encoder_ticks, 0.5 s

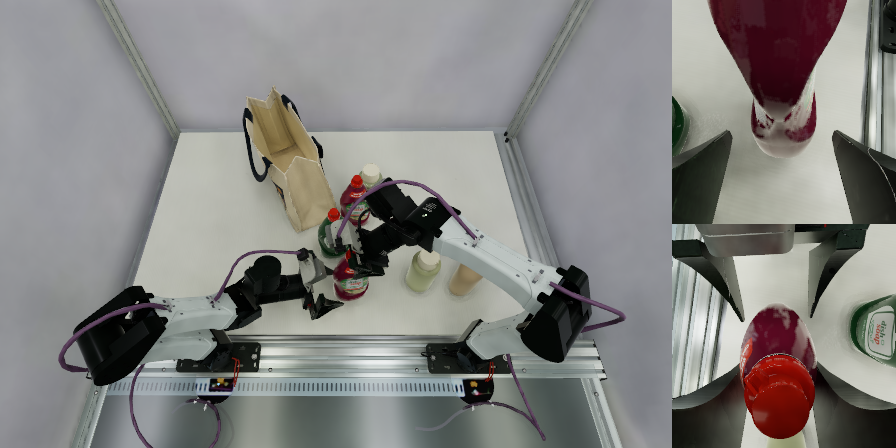R joints 46 79 71 -52 -35 -45, 160 -24 186, -13 69 -71, 98 19 0, 45. L joints -51 66 10 41 25 4, 148 19 94, 24 -95 -22, -97 -25 4, 85. Camera -179 4 938, 52 2 -86, 1 -100 -1
2572,2951,2854,1461,1651,1540,45,1472,2798,2167,2519,2333,2098,85

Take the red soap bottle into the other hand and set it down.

2570,2954,2846,1451,1650,1544,0,1428,2890,2223,2619,2274,2078,85
